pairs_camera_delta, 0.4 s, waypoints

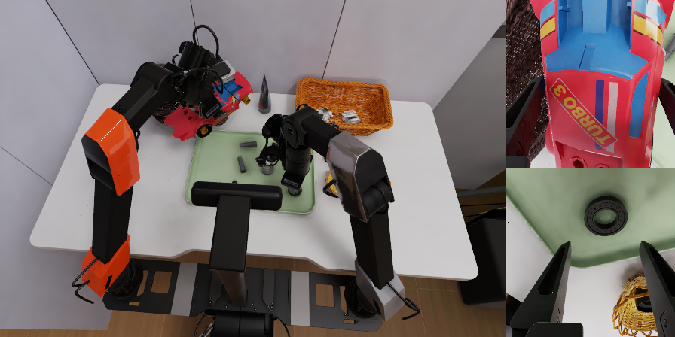R 122 41 827, 10 52 85, 41 -80 44, 54. L -104 -186 801, 27 -10 96, 59 81 -8, 90. Camera 799, 1 -49 -87

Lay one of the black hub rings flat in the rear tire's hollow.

R: position x=+5 y=+5 z=+4 rotation rx=-1.5 ry=+0.6 rz=-0.9 grip=+1 | L: position x=+0 y=+0 z=+0 rotation rx=+0.0 ry=+0.0 rz=+0.0 grip=-40
